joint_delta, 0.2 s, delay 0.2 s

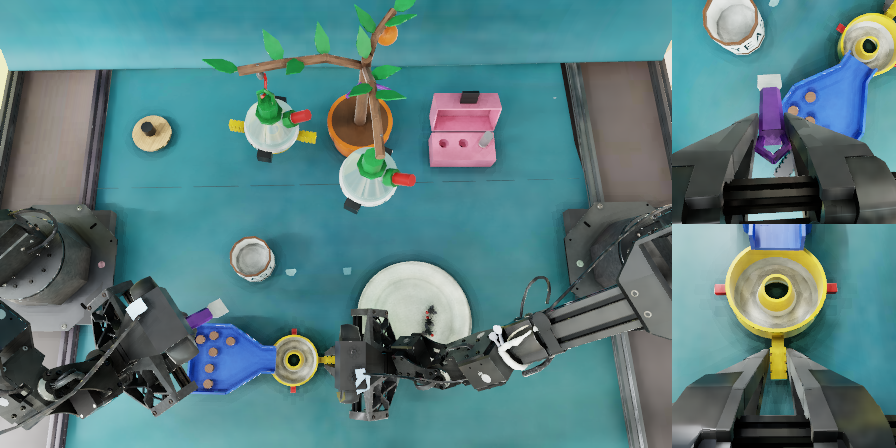R joints 24 26 27 76 -20 -57, -148 17 23, 3 72 -69, 100 -3 2, 12. L joints -43 -14 39 34 68 -90, -101 206 157, 36 -37 -86, -82 -57 -11, 17. Camera -138 11 796, 26 0 -97, -1 -100 0

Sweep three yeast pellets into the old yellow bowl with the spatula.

R500500500500500500488 L531486443281476818483
